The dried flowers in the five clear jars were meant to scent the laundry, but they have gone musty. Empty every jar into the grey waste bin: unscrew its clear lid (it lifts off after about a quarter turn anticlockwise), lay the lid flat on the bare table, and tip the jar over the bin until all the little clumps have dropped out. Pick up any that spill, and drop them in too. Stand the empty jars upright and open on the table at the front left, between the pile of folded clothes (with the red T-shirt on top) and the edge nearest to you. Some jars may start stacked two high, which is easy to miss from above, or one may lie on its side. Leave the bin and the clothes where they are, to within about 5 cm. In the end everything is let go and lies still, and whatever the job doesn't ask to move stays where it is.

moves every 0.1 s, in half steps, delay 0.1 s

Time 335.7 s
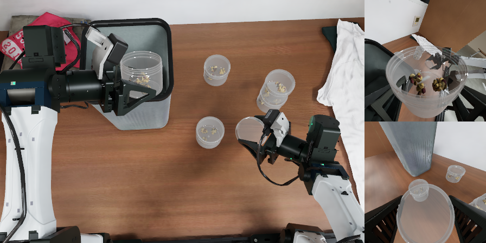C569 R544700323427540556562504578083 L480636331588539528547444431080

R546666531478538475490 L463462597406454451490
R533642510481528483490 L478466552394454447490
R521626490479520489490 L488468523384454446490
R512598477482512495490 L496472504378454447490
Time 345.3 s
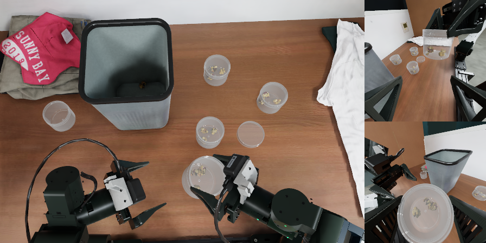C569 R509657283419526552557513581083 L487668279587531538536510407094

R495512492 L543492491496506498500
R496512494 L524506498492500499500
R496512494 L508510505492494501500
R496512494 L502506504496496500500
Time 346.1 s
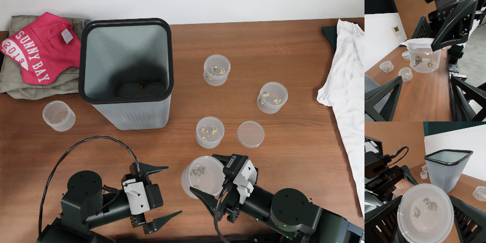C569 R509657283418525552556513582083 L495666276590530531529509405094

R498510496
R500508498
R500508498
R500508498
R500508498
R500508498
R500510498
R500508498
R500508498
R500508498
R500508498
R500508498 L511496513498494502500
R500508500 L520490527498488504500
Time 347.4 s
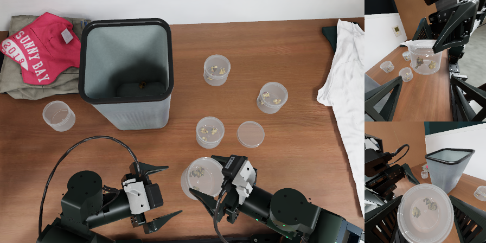C569 R509657282418526551555513582083 L495666277590529531529510405094

R500506498 L542502531494490506500
R500506498 L556508532494492506500
R500506500 L558514526494494504500
R500506500 L552520524496492504500
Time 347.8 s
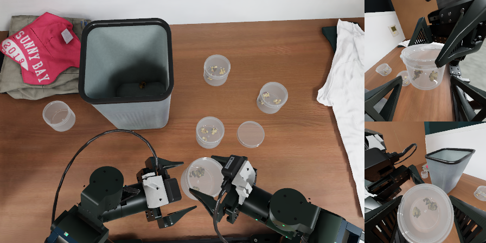C569 R509657282418526551555513582083 L504667279590532529527509404094

R500506498 L535518518496492502500
R500506498 L521516513496494502500
R500504500 L507506510498494502460
R500504500 L500500506500496500460
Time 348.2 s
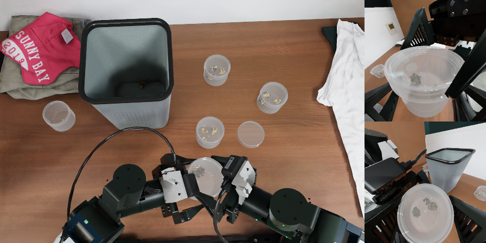C569 R508658282418526551555513582083 L511670281589534529528508404079

R498504494502496498490 L500494498502502500460
R495506490502492498490 L501492492504506498460
R491510481504478498490 L503478488504516496460
R484514471506462496490 L505466482504526496490
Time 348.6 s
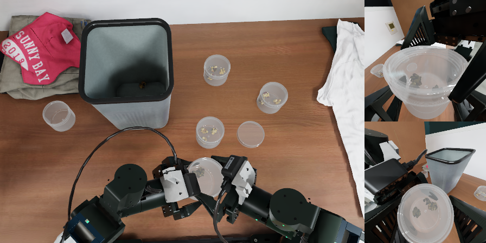C569 R508658282418526550555513583083 L511670281589534529528508404079

R481512461510442497490 L506464475504540494490
R483506455516428497490 L506458473503552492490
R484494449526416498490 L506460473503560490490
R488478447534408500490 L504458472503564488490
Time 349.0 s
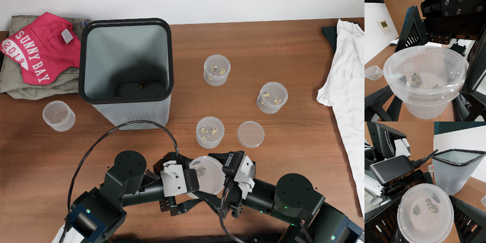C569 R508658283411524537541511591083 L511670282591537517517504402079

R490476447540402501490 L504456474505564486490
R494470448546398505490 L504454476507564481490
R497466454551404510490 L504454478509560479490
R497464462551412516490 L503452484510556477490
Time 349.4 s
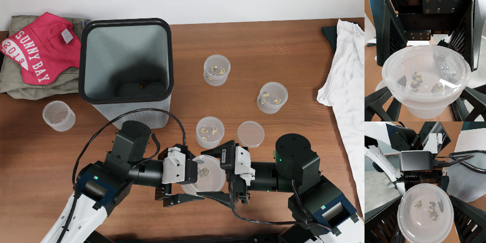C569 R508660282404528500501504600084 L511672281591540487489493401080

R498462474542430521490 L504450494508546475490
R497462486534446522490 L504448504508536475490
R499460492527464520490 L505448510512524475490
R500460496521476519490 L505450514514514477490
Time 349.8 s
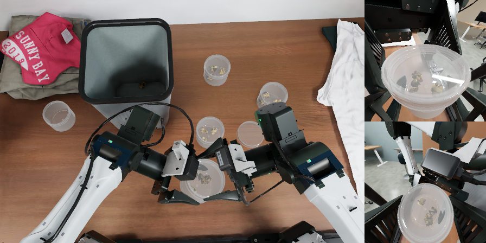C569 R508659280408528473472500596083 L510672279587537466470484406080

R504456496513490513490 L501468510511504481490
R506454498502500506490 L497486508503498490490
R508466499492514501490 L494494506500492494490
R508482501484524497490 L492498505498486498490
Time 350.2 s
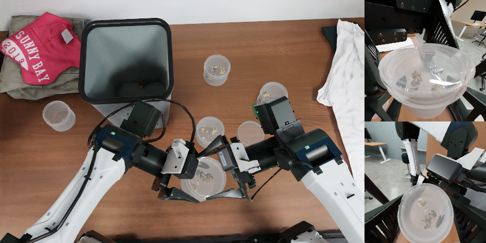C569 R508656280408528473471494595083 L511671280588535467468490406080

R518486497484530501490 L490492503502482498490
R530498494478534502490 L486486499504482496490
R552504496476536506490 L472486504502480502490
R570506495476534508490 L461492511499476508490
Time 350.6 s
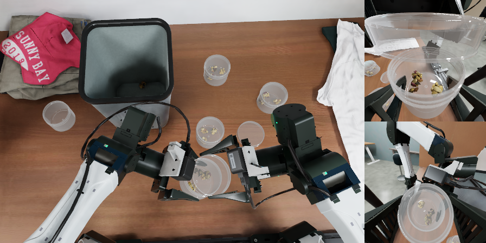C569 R511653280404523487484490598083 L510672281590535474475494403080

R582526522473538510490 L441468544499462514490
R581542546473540514490 L427442569499450518490
R564584560486534507490 L424400592499442512490
R544620561492524497490 L429372599496442506490
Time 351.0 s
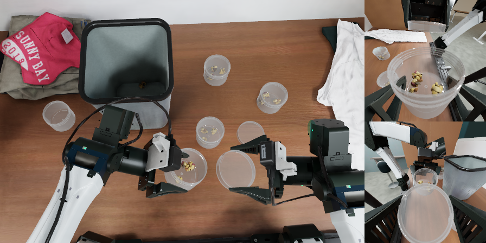C569 R525658286403521510511504599083 L501669288590544492497488401079

R513650543497506486490 L435358595483446493490
R492664525496494478490 L443356596473450484490
R479672510494486472490 L446374608458450477490
R472674502496484468490 L446384616448450470490
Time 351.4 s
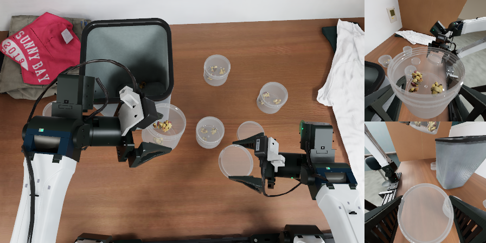C569 R527682295405527514515504599083 L490649305588544515526480406079

R470672498498484466490 L445406628435450464490
R469672492497484464490 L443422634425452459490
R475654486494488470490 L445440628417452456490
R483636483494490476490 L446450620410452452490
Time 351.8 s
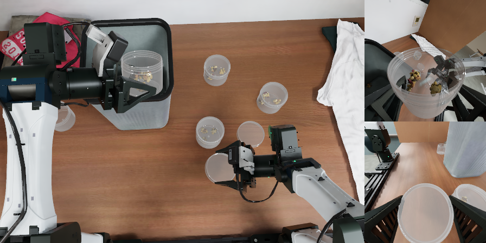C569 R521709296409541504505500600083 L481637329588539527545448428079

R493604482493494484490 L461460579400452449490
R499582482491496491490 L473464546392450448490
R501552484494498494490 L487466515382452446490
R503534484494498496490 L492464503380452446490
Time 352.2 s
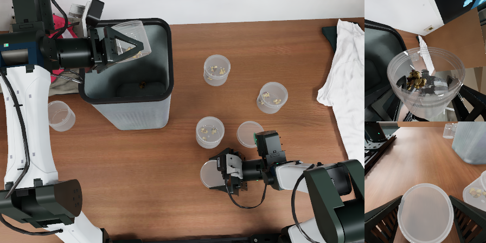C569 R519725295412547501501500600083 L476636343588536530544413477079

R501518486496498498514 L492470499376450447490
R501512488496500498512 L492476499372450447490
R500492500500500502511 L492478499374452447490
R499474512502498504500 L492478497378452449490
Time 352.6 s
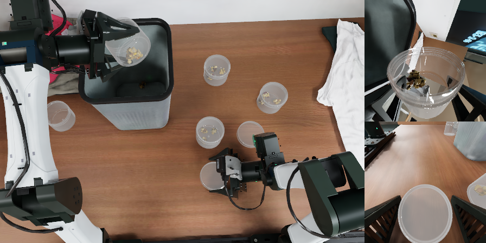C569 R520727295412548501501500600094 L476634344588536531521412542079

R507450518498506500500 L492482497399460457490
R514426525500512496500 L494486498419468466490
R527420536499538490500 L494490498450480479490
R539430539495560482500 L496492498473488488490
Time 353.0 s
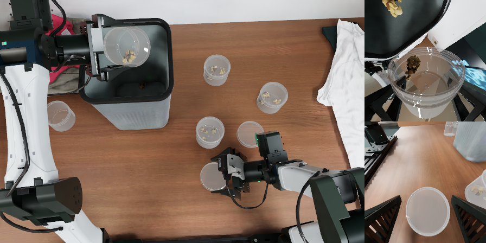C569 R521721295413549502504502600094 L476634344588536530495442581079

R541434567491586487500 L496494498487494493490
R541440595487604491500 L496498498494496496490
R524444617486600501500 L496498498
R513448621485592509500 L494494498
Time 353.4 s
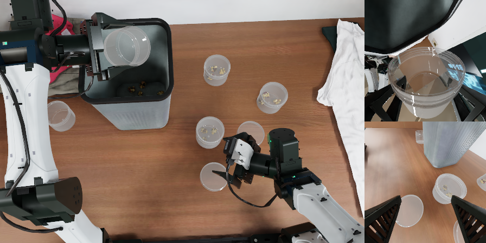C569 R524706307422551537539493592094 L476634345588536531491450586079

R507470598487566509500 L494490496
R505488570488546507500 L494490496
R507506536488528503500 L494488496
R504502522492516503500 L494490496
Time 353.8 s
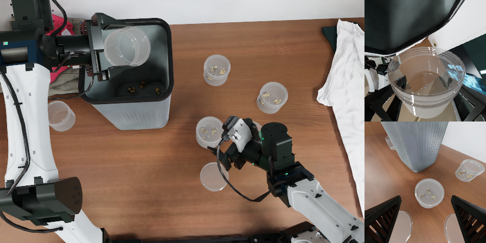C569 R525704319435552555564498577094 L475635345588536531490450586079

R503492518498510502500 L494490496
R501488516500506502500 L494488496
R499488514 L494490496
R499488514 L494488496
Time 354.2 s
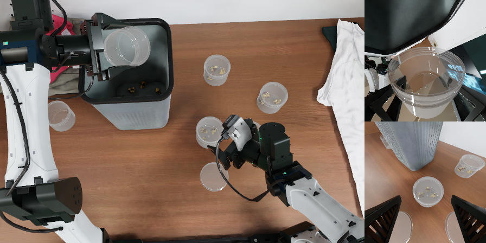C569 R525705319436553556566500575094 L475635345588536531490450586079

R499488514 L494488496
R499486514 L494488496
R501486514 L494490496
R499486512 L494490496
R499488512 L496490494
R499488512 L496490494
R499488512 L496490494
R499488512 L498490494
R499488510 L498490494
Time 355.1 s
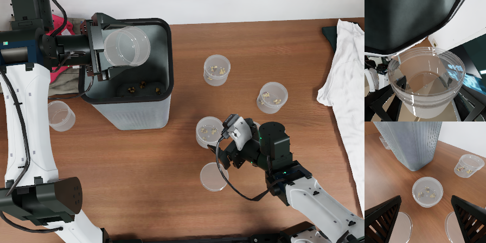C569 R525705320437553557567501574094 L475635345588536531490450586079

R501490508 L498490494
R500496504 L498490494
R500496504 L498490494
R500496502 L496490494
R500496502 L496490494
R500496502 L498490494
R500496502 L498490494
R500496502 L498490494
L498490494
L498490494
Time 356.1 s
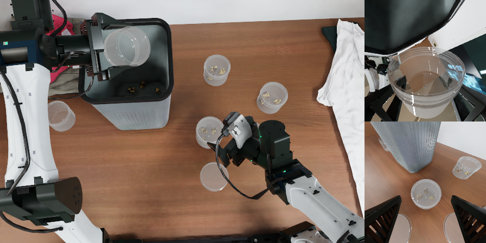C569 R525703321437552558568500574094 L475635345588536531490450586079

L496490494
L496490494
R498514504498502498500 L470486496525498512490
R495526510496504496500 L442484496550496525490
R485550517494502494500 L395480495577490543490
R479564522494502494500 L363472488594488553490
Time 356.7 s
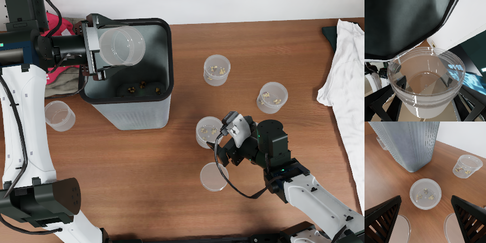C569 R524707323438554558568501573094 L468636347584538539492437577079

R474560524498502500500 L346476481601488567490
R468550526502502506500 L342488481602488575490
R473536520503500508500 L347520485590490582490
R479532512500500506500 L351544485580490585490
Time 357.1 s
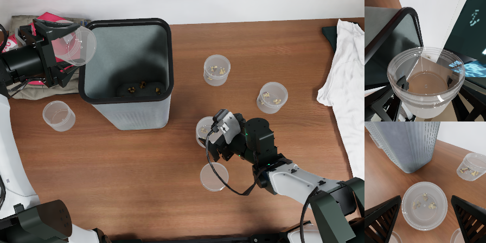C569 R519713327437551559568500573094 L444635346568536564508410542079

R488516505500500504460 L363572486566492586490
R492510501500500502460 L373590485556492584490
R498506498498500500460 L387602484546494583490
R498504498498500500460 L393610484540494581490
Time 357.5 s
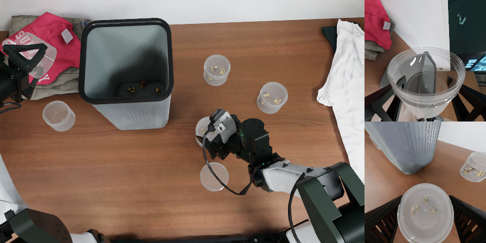C569 R517715329436549559568501573084 L420649346548535581543411513079

R498488496500498500460 L395624485532492578490
R500474494 L395636487525492574490
R502444494 L397644487519490573490
R502418496 L395652487513488573490
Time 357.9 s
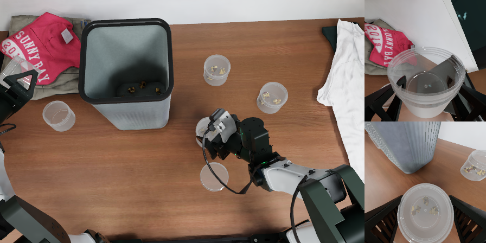C569 R518714327437553557569503573084 L401673345527532591577437500079

R498410504510498505490 L397656483509484572490
R498422506510498505490 L396650481507482574490
R500458500506498504490 L400650479503480572490
R498478498 L402652477499478570490
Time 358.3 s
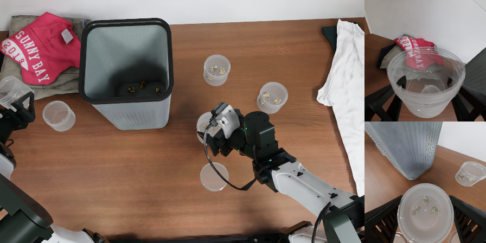C569 R518703328437550559569502573084 L385697344506529595595470503079

R498486498 L418642478498480556490
R498488498 L432630479495482544490
R498490498 L451600487496486530490
R498488498 L462574495499492520490
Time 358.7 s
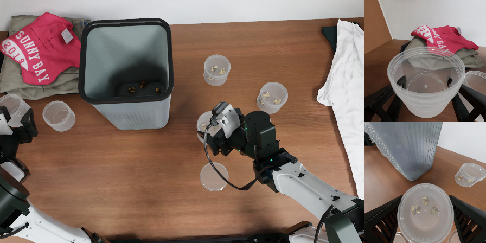C569 R518703328436550559569502573084 L375716343492527596599493511079

R498490498 L470548498501494514490
R498488498 L472534502501496510490
R498490496 L472512504503496510490
R496488496 L474500504503498510490
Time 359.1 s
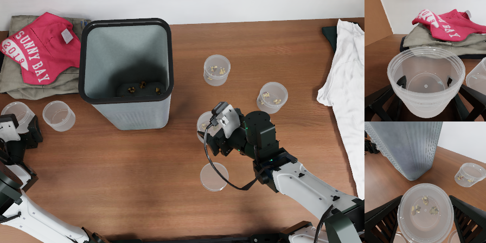C569 R518703328436550559569502573084 L373726342489527596599498512079

R498490496 L478500502501498508517
R498490498 L478498500501498508517
R498490498 L493494490500500504515
R498488498 L507492481498504500500
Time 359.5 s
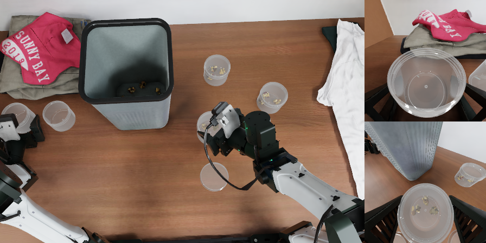C569 R518703328436550559569502573084 L373726343488526596599499512094

R498490498 L511472463
R498490498 L510448449500506502500
R501496486500498500490 L516420437501508508500
R502504474496500500490 L521398432503512518500
